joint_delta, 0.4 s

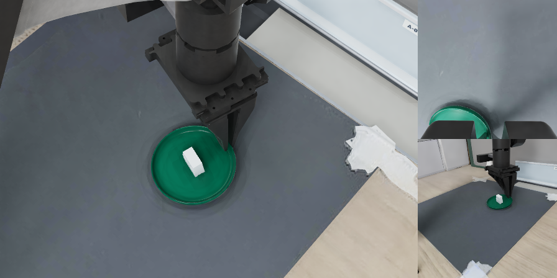R joints -2 119 87 -60 0 -77, 367 -57 22, -3 0 -100, 96 -26 -3, 4. Camera 116 -268 661, 33 31 -89, 68 -73 0

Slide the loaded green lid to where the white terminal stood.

R500508504519500495496
